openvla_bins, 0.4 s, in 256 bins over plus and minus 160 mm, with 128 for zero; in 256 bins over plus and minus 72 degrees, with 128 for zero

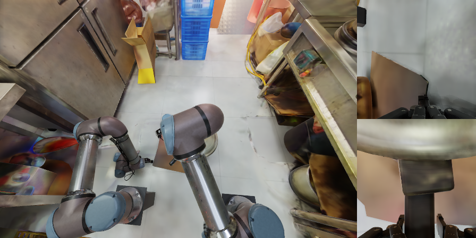R -89 143 1083, -7 46 88, -16 87 -47, 50. L -247 392 1164, 81 29 51, -58 39 71, 1. Camera 1217, -3 -48 -88

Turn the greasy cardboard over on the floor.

118 128 132 128 129 127 33 128 128 128 128 128 128 0
